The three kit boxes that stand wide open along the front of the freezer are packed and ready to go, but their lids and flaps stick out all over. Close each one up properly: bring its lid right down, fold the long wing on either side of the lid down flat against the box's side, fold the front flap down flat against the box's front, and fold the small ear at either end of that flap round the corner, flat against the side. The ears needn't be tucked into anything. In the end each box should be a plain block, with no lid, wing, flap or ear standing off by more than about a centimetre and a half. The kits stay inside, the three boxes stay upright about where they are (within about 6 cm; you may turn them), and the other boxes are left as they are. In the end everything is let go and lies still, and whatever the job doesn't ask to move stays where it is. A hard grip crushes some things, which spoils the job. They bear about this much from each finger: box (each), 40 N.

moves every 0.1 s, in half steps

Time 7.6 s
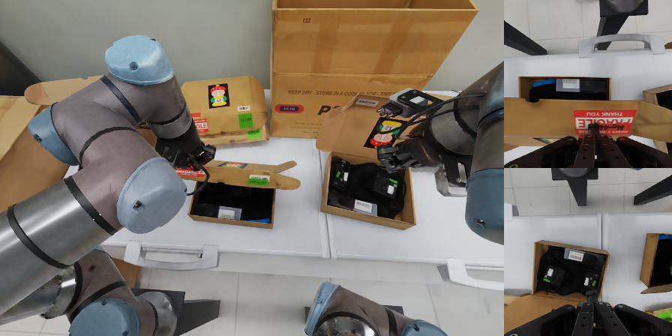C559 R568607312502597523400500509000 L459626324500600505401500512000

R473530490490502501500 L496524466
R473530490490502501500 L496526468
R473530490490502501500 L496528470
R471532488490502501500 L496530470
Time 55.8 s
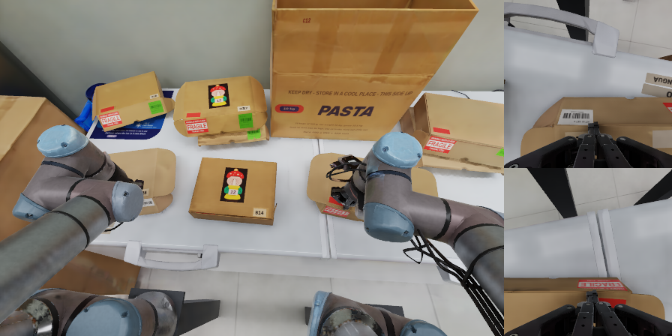C559 R564668312501600503403500524000 L397668322499600503401499488000

R489496451 L507494454504500500500
R490508459504500500500 L506508462
R492522469506500498500 L504522472506500500500
R493534478506500498500 L503534480506500500500
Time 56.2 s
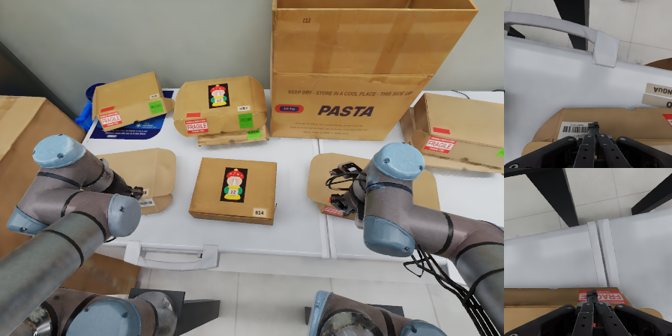C559 R563669307501600504403500524000 L398669317499600504401499488000

R495542484506500498500 L503540486508500500500
R497546486506500498500 L503544488508500500500
R497548486506500498500 L503546488508500500500
R497548488506500498500 L503546490508500500500
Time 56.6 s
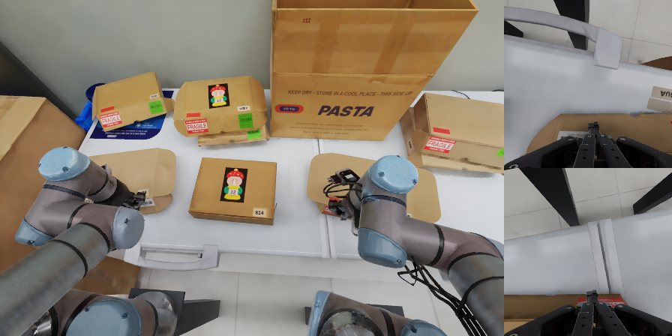C559 R563674306502600507403500524000 L398674316499600507401499488000

R500538502510500497500 L500536504512500501500
R503528516514500497500 L499526520516500501500
R506520530518500495500 L496518534520500503500
R508512531518500497500 L496512536518500503500
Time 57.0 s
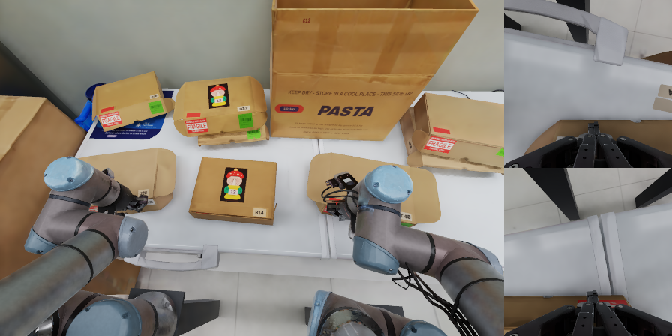C559 R563677307503599512403500524000 L398678317498599513401500488000

R507508524514500497500 L498506528514500501500
R503504514510500499500 L499504518508500500500
R498458494498500500500 L502458496498500500500
R493414476488500503500 L503412476486500499500
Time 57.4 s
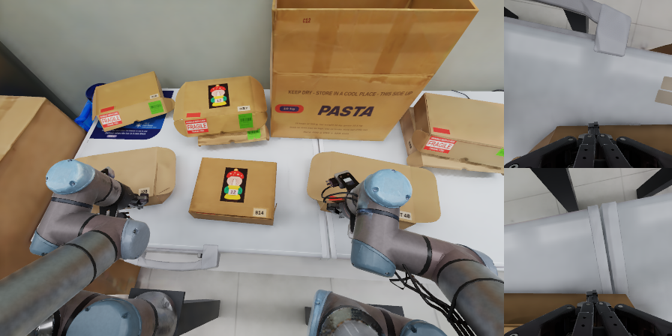C559 R564677309504599516403500524000 L397677319498599516401499488000

R487390509480500505500 L516388509480500497500
R481380547478500507500 L527378546476500497500
R483408551482500505500 L525406552482500497500
R487438545488500503500 L520436543488500497500
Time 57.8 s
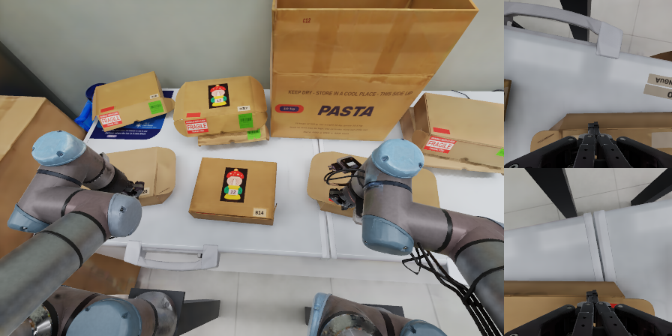C559 R562664312502600508403500524000 L400664322498600508401499488000

R492466528492500502500 L512464527494500500500
R495484514 L507482514
R498492506 L504492508
R498496502 L502496504
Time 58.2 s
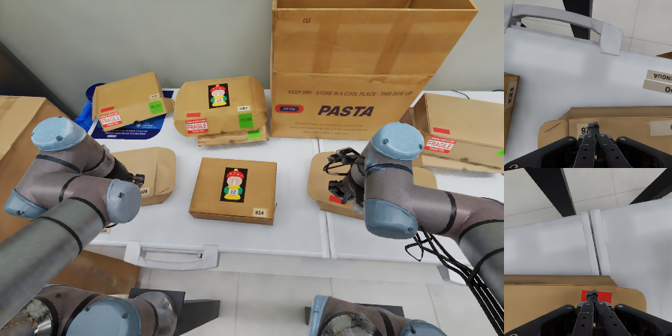C559 R561661315501600505403500524000 L401661325499600506401499488000

hold
hold
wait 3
R495504510 L508504508
R489508519 L513506517498500498500
